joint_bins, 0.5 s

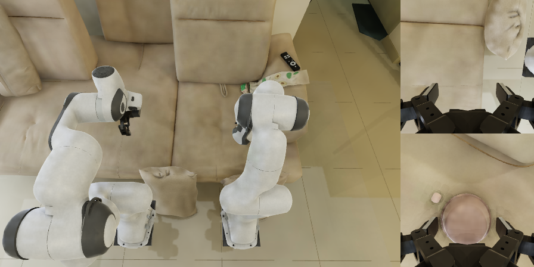R joints 1 26 -11 -140 -47 171 57, 476 -319 -3, 11 -21 -97, -90 -43 0, 85. L joints 1 -40 1 -154 0 113 45, 326 260 305, -2 -1 -100, -100 -2 3, 85. Camera -184 -37 1194, 47 -1 -88, 0 -100 2

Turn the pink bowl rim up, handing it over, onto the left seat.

128 128 128 129 127 127 127 89 128 128 128 128 128 128 128 255
